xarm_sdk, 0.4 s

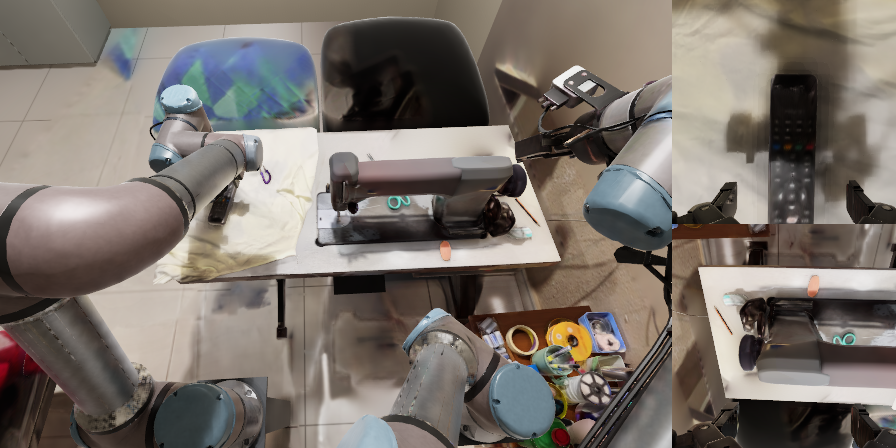R 371 -336 425, 49 -2 -87, 0 100 -2, 88. L 598 341 67, 1 0 -100, 17 99 0, 88. Camera 2 41 889, 48 -3 -88, -5 -100 0
right.set_servo_cartesian([371.1, -336.4, 425.3, -178.7, 29.3, -179.3])
right.set_gripper_position(850)
left.set_servo_cartesian([597.6, 340.8, 66.6, 179.9, 0.4, 170.4])
left.set_gripper_position(850)

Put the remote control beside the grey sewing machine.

left.set_servo_cartesian([586.9, 344.1, 49.2, 179.9, -0.1, 171.4])
left.set_gripper_position(636)
